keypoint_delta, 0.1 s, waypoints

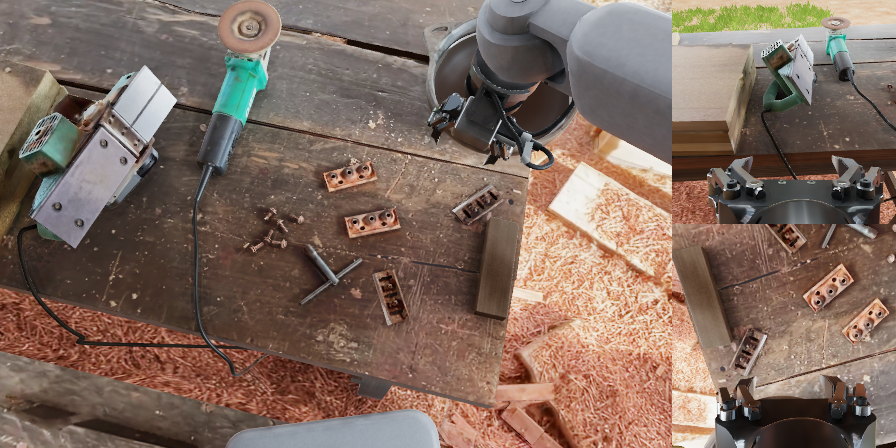R 179 744 412, -1 99 11, -90 -5 44, 71. L -474 731 113, 20 59 78, 97 2 -26, 88. Camera 885, 0 93 37, 100 0 0

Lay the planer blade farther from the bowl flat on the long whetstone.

R484515465501498507499502480
